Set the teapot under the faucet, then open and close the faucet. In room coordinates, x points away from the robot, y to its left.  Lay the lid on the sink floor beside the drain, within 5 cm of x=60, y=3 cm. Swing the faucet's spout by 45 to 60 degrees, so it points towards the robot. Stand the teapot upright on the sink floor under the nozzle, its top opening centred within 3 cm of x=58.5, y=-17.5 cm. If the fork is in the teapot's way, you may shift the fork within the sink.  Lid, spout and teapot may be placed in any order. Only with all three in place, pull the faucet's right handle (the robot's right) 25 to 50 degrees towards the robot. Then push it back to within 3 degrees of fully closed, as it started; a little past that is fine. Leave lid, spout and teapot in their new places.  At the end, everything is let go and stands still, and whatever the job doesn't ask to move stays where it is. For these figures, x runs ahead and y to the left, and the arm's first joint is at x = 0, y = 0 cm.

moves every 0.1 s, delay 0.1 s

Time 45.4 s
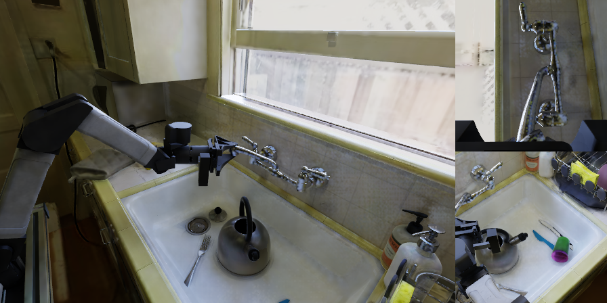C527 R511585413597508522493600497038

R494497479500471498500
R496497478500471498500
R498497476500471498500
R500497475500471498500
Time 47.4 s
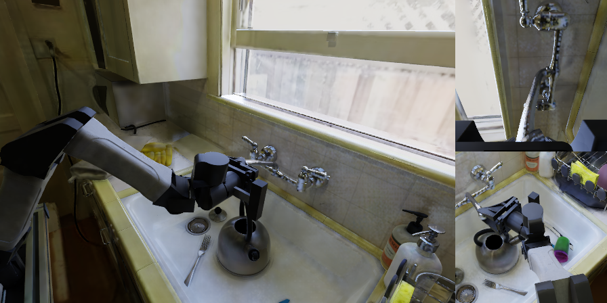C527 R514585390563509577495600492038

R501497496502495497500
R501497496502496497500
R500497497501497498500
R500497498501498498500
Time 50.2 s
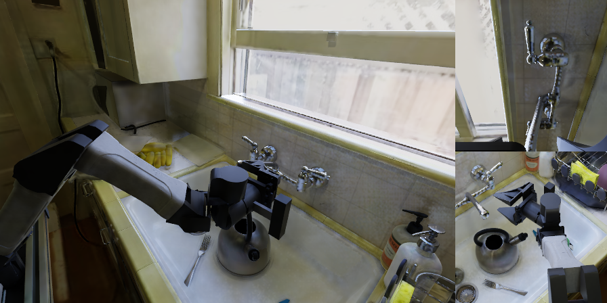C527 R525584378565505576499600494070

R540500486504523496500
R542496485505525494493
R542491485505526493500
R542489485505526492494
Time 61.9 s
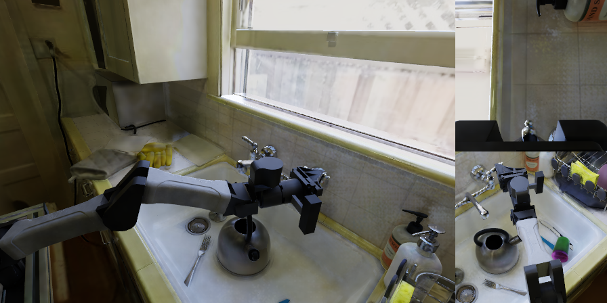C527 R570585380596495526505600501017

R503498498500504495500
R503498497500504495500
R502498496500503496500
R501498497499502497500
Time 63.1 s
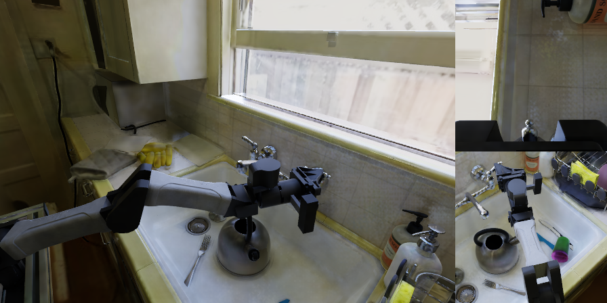C527 R570585380597489523511599500023

R500501501500499501540
R500506502500498503524
R500507503500498504509
R500507503500498504500
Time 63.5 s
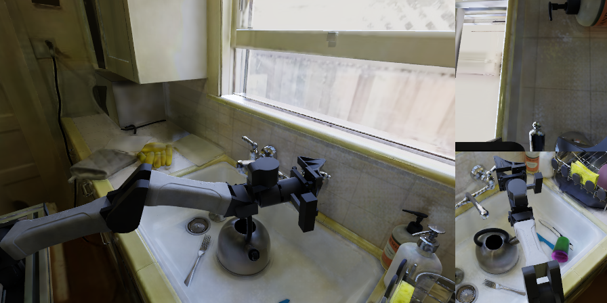C527 R570583380597486521514599501071

R500508503499498504500
R500507502500499503500
R500506502
R502504493500500502500
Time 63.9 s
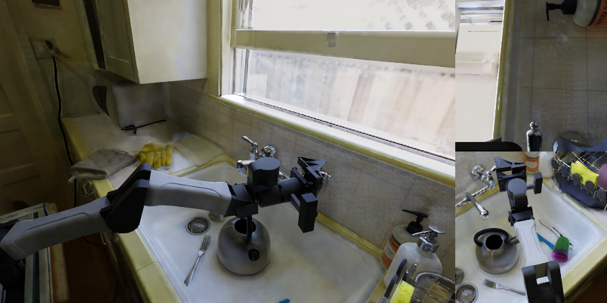C527 R571583380597488521512599501073

R504503484500501501500
R505502477500503501500
R507501470500504500500
R507501467500505500500
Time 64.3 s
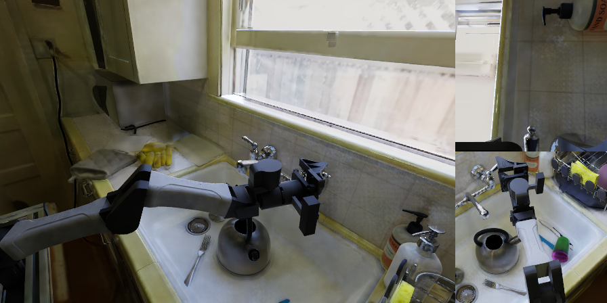C527 R571584377597490521511599500073

R506501468500504500500
R490503473500503500500
R474504477
R474497487
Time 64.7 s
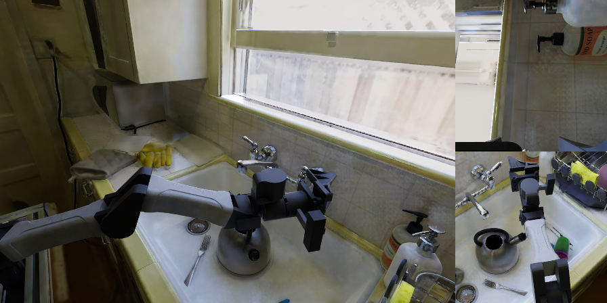C527 R572590366599494516506600499073

R471469492501500491500
R471449494502500486500
R468446493502500486500
R473447494502500486500
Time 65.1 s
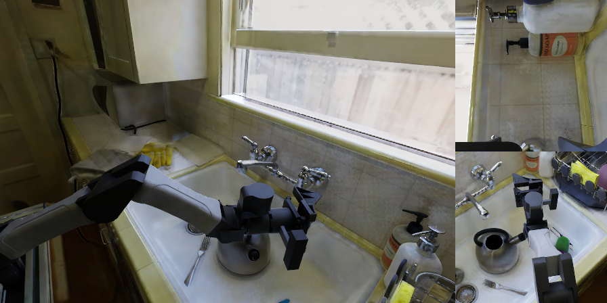C527 R564600364599503515498600498073

R477455494502500487500
R480465494502500490500
R482472494501500492500
R484474494501500493500
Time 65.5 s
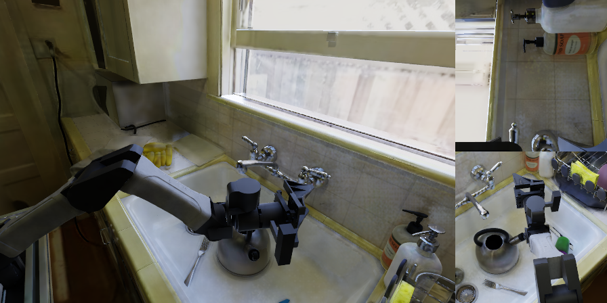C527 R558594363599496515504600499073

R485472494501500493500
R485470493501500492500
R485468493501500492500
R487468494501500492500
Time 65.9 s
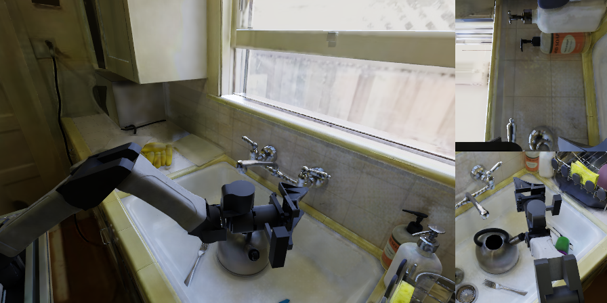C527 R555595362599497516504600499073

R490469495501500492500
R492470496501500493500
R492472496501500493500
R493473496501500494500
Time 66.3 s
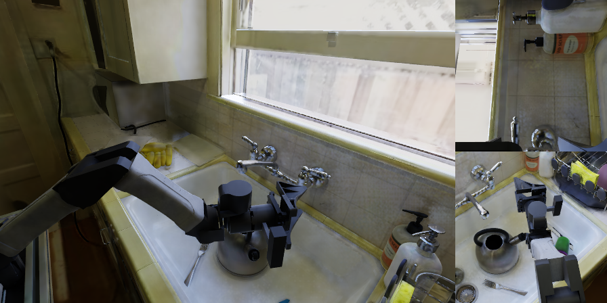C527 R554594362599495516505600499073

R493473496501500494500
R495474496501500494500
R496480497501500495500
R498491499
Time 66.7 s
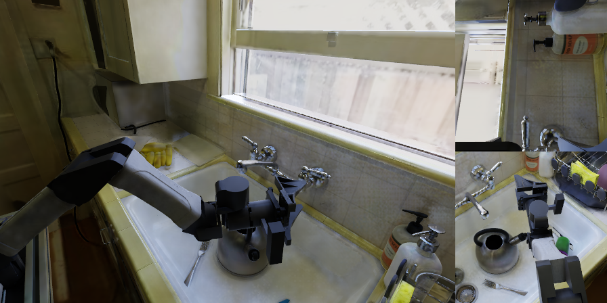C527 R552587361598490516510600500073

R499504500
R501511501
R501512501
R501509501
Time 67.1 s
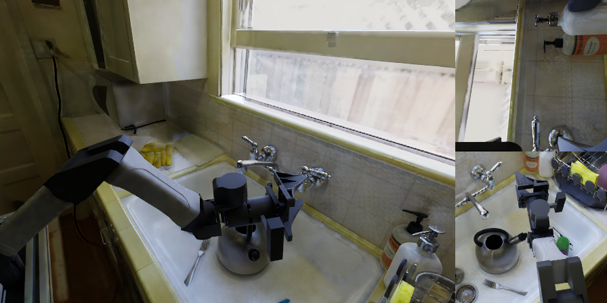C527 R552584361598487516513599500073

R501509501
R501509501
R501509501
R501509501
R501508501
R501508501
R501507501
R501506501
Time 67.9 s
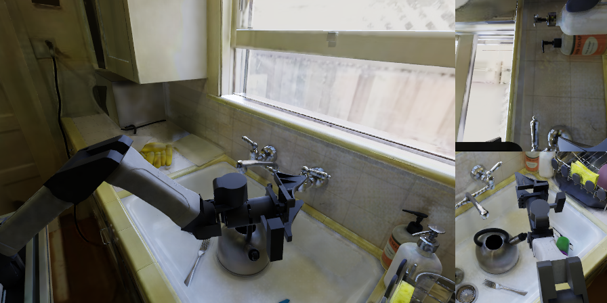C527 R552585361598488516512599500073

R501505501
R501505500
R501505500
R501504500
R501503500
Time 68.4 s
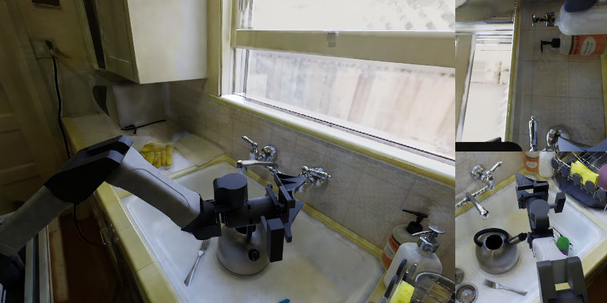C527 R552586361598489516511599500073

hold
hold
hold
hold
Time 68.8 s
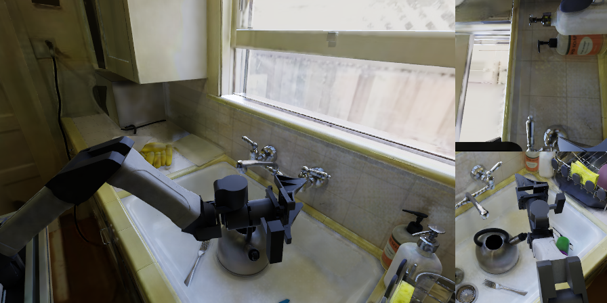C527 R552587361598490516510599500073

done
